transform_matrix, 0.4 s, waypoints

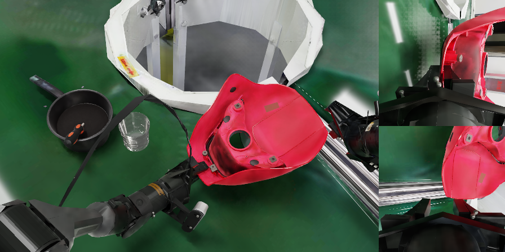R 428 -260 240, 46 8 -88, 56 74 36, 35. L 419 1 80, 72 -60 -34, 19 -29 94, 4. Camera -10 0 863, 57 4 -82, 13 -99 4
right matrix: -0.684 0.562 0.465 0.428 0.664 0.744 0.077 -0.260 -0.302 0.361 -0.882 0.240; gripper: 0.035
left matrix: 0.664 0.194 0.722 0.419 0.741 -0.293 -0.604 0.001 0.094 0.936 -0.339 0.080; gripper: 0.004

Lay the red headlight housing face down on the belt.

right matrix: -0.691 0.557 0.461 0.433 0.658 0.749 0.081 -0.231 -0.300 0.359 -0.884 0.234; gripper: 0.036
left matrix: 0.654 0.159 0.740 0.426 0.755 -0.203 -0.624 -0.001 0.051 0.966 -0.252 0.102; gripper: 0.000
